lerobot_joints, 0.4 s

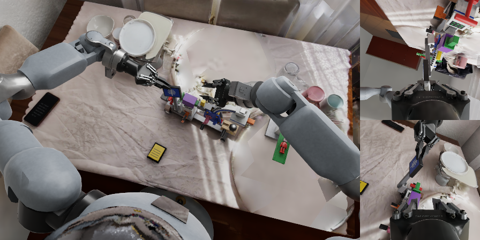R joints 13 56 -58 96 33 -21 -41, 482 96 257, 11 71 -70, 91 21 36, 32. L joints 24 -16 36 -81 107 0 -74, 437 209 264, 6 -97 -23, 94 13 -32, 11. Camera 100 -12 1011, 31 16 -94, 46 -89 0
{"right_j1.pos": 13.0, "right_j2.pos": 56.0, "right_j3.pos": -58.2, "right_j4.pos": 96.5, "right_j5.pos": 33.0, "right_j6.pos": -21.4, "right_j7.pos": -41.3, "right_grip.pos": 32, "left_j1.pos": 24.1, "left_j2.pos": -16.1, "left_j3.pos": 35.7, "left_j4.pos": -80.6, "left_j5.pos": 107.0, "left_j6.pos": 0.4, "left_j7.pos": -73.6, "left_grip.pos": 11}

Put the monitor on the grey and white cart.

{"right_j1.pos": 13.0, "right_j2.pos": 56.0, "right_j3.pos": -58.2, "right_j4.pos": 96.5, "right_j5.pos": 33.0, "right_j6.pos": -21.4, "right_j7.pos": -41.3, "right_grip.pos": 32, "left_j1.pos": 19.0, "left_j2.pos": -16.2, "left_j3.pos": 35.0, "left_j4.pos": -84.3, "left_j5.pos": 121.1, "left_j6.pos": 3.1, "left_j7.pos": -73.5, "left_grip.pos": 0}
